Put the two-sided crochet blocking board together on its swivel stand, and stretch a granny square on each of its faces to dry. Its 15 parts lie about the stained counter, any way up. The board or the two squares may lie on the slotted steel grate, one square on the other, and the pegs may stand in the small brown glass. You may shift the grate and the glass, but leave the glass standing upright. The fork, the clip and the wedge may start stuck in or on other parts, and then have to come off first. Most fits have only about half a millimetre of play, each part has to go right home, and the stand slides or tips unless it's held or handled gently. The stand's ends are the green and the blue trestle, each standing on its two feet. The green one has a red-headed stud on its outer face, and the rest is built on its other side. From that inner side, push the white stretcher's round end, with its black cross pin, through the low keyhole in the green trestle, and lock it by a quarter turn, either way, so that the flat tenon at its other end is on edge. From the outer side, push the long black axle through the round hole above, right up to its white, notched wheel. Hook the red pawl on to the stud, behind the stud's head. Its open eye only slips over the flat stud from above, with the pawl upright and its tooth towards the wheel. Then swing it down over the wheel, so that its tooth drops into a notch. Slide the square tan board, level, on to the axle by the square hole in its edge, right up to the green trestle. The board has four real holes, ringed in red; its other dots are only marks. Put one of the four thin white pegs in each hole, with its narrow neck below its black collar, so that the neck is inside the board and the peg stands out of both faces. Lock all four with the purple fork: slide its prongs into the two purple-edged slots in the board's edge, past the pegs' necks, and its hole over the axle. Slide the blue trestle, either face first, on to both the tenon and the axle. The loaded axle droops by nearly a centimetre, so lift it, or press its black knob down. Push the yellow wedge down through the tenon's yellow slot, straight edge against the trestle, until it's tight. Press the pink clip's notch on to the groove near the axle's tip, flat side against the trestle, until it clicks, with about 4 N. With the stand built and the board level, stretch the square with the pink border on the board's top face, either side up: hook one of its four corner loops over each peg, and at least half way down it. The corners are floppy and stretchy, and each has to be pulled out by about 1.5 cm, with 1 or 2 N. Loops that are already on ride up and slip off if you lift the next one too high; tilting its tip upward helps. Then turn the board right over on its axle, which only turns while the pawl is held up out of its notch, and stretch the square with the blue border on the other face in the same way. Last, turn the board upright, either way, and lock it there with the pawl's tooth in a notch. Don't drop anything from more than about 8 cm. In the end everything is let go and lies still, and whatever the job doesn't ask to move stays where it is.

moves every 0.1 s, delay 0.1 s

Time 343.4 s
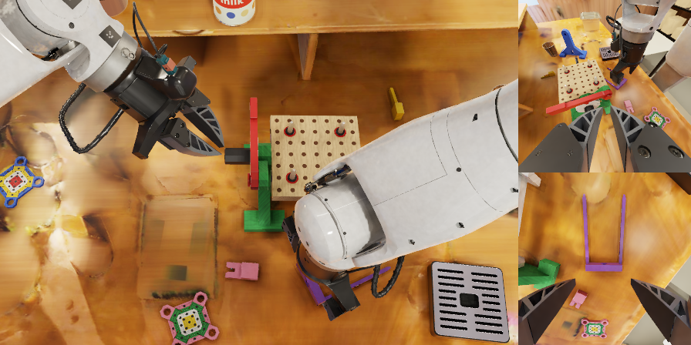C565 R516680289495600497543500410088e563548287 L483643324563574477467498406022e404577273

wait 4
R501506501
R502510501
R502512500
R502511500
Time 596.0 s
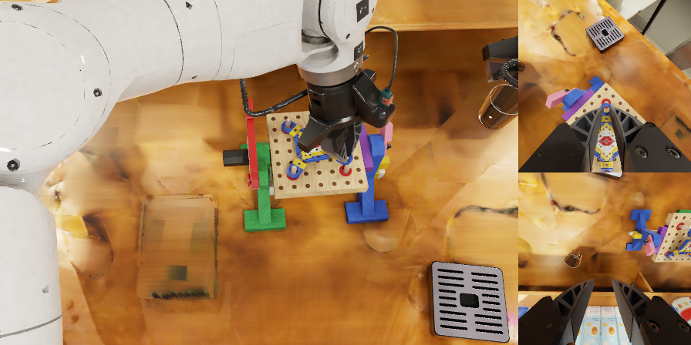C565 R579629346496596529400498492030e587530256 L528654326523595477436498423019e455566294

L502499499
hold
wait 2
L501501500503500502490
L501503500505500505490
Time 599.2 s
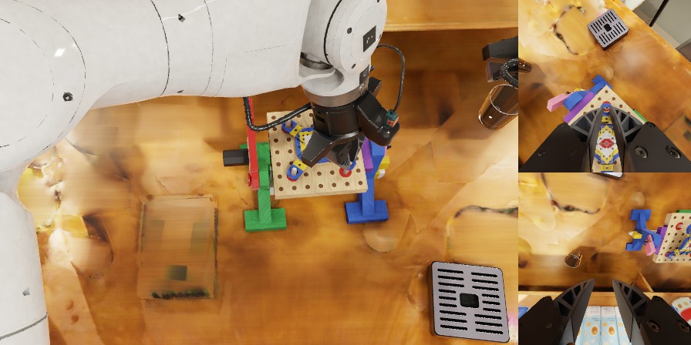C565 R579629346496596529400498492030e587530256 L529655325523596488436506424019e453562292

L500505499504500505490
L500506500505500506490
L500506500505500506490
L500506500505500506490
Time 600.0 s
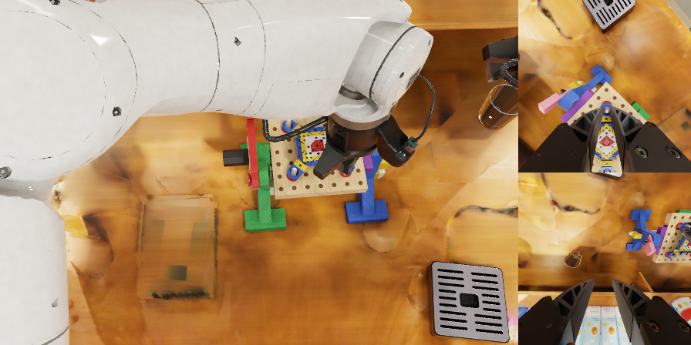C565 R579629346496596529400498492030e587530256 L530659325509600500435506424019e461559291

L499506501504500505490
L499507500504500505490
L499506500504500505490
L500503500502501503490
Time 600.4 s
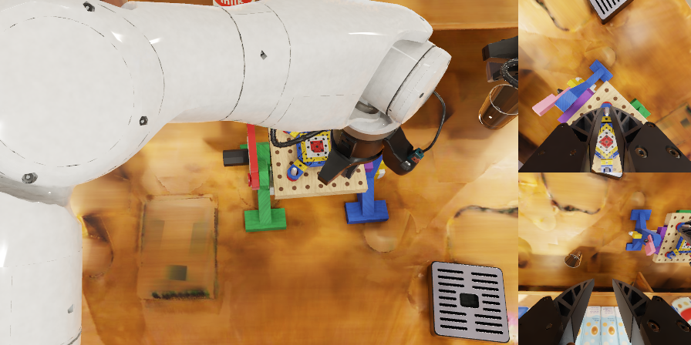C565 R579629346496596529400498492030e587530256 L529661325502600506436506424019e465559290

hold
hold
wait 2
L500501500501500500514
L500501500501500500513
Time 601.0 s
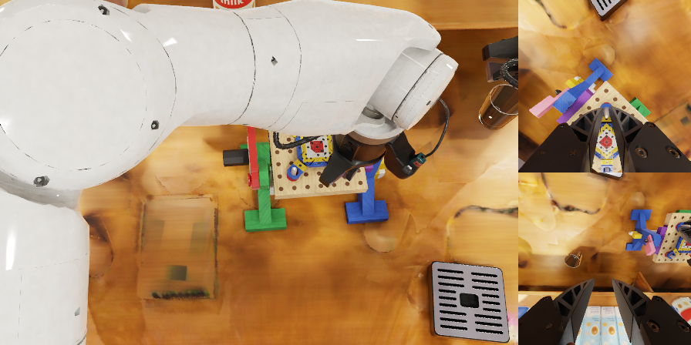C565 R579629346496596529400498492030e587530256 L530661325501600507435506424020e466559290

L499500500500500500511
hold
hold
hold
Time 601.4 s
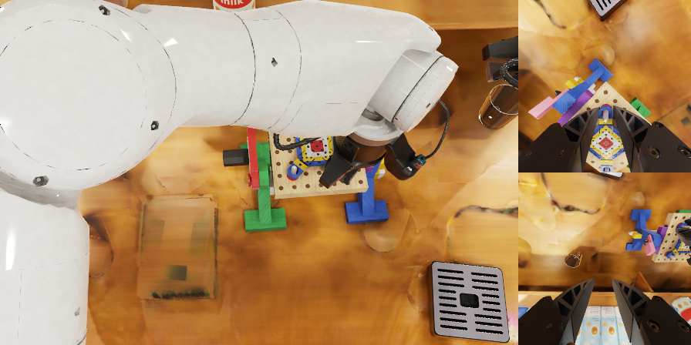C565 R579629346496596529400498492030e587530256 L530661325501600507435506424031e466558289

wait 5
L500488500
L499475500
L496475505501500500540
L491483508501500500540
L487492510501500501528
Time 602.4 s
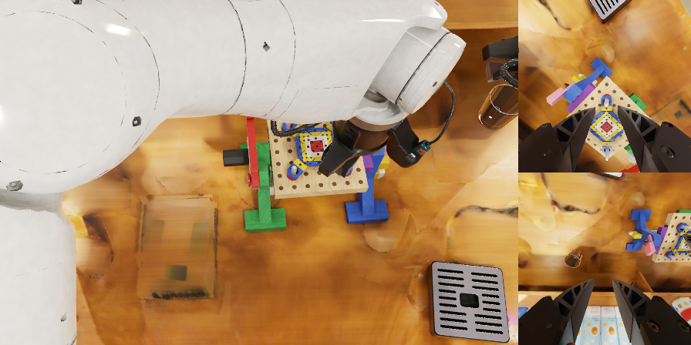C565 R579629346496596529400498492030e587530256 L528654326500600507435506424054e464555288

L485497511501499501510
L487500509
L493500506
L494500504
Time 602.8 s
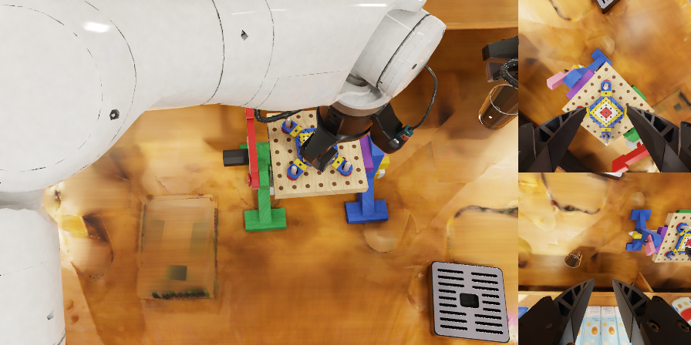C565 R579629346496596529400498492030e587530256 L523652330500600509436506424073e462554288

L494500504500500501500
L493501504
L495500504
L496500503
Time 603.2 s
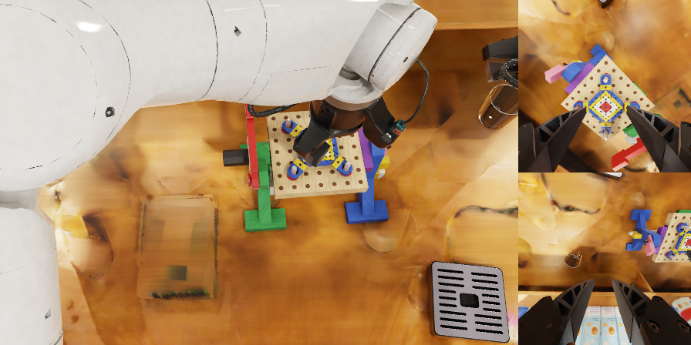C565 R579629346496596529400498492030e587530256 L521652332499600509436506424073e461554288

L496500503501500500500
L496501503
L495501503
L497501501
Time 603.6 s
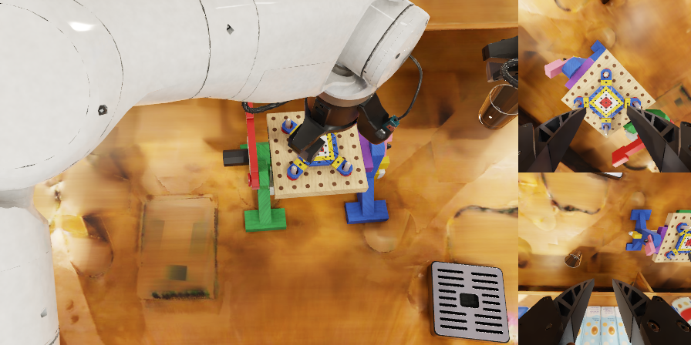C565 R579629346496596529400498492030e587530256 L519652334499600510436506424073e460553288

hold
hold
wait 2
L500503500
L500505500
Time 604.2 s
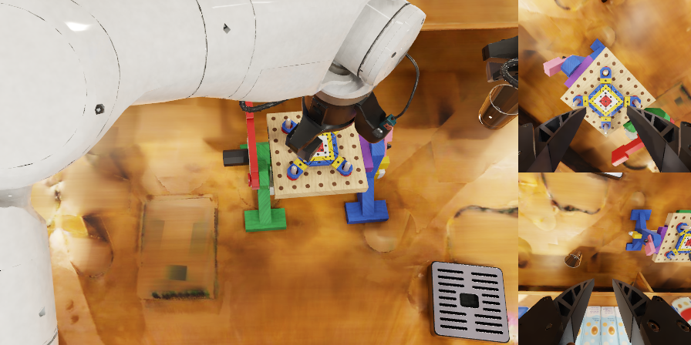C565 R579629346496596529400498492030e587530256 L519652334499600510436507424073e460553288

L500506500
L500505500
L501506500
L501506500
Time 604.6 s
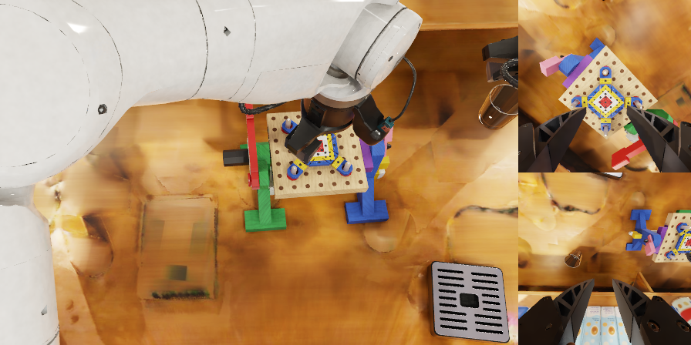C565 R579629346496596529400498492030e587530256 L519654334499600510436506424073e460554288

L500506500
L500505500
L500506500
L500506500
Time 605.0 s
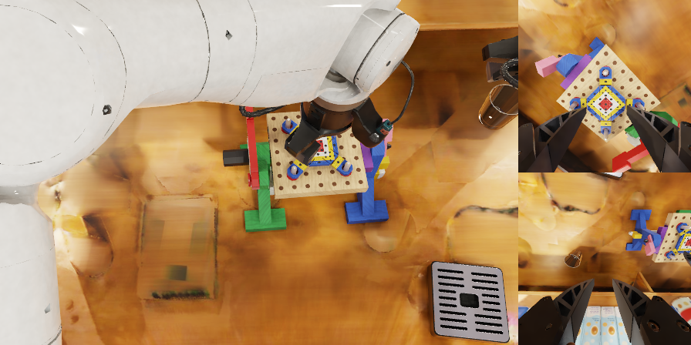C565 R579629346496596529400498492030e587530256 L519656334499600510436507424073e460555289

L500506500
L501504500
L501505500
L500506501
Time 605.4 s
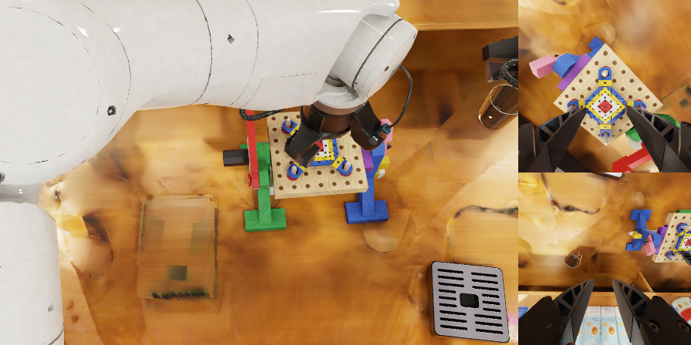C565 R579629346496596529400498492030e587530256 L519657334499600509436506424073e460556289

L500505501
L500504501
L501503501
L500504500
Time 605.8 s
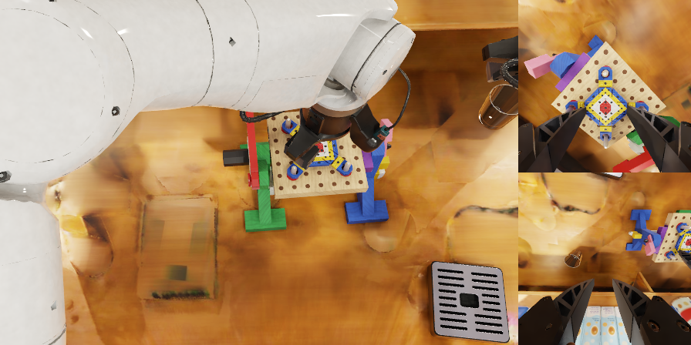C565 R579629346496596529400498492030e587530256 L519659334499600509436506424073e460557289

L500504500
L500503500
L500502500
hold
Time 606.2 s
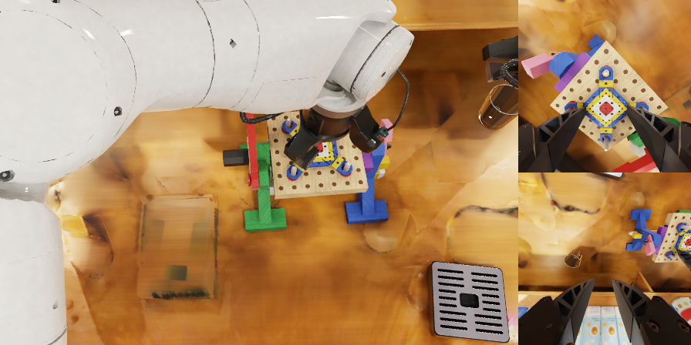C565 R579629346496596529400498492030e587530256 L519660334499600510436507424073e460557289

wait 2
L500487499
L500473498
L502464498
L502464498500501500500
L501478498
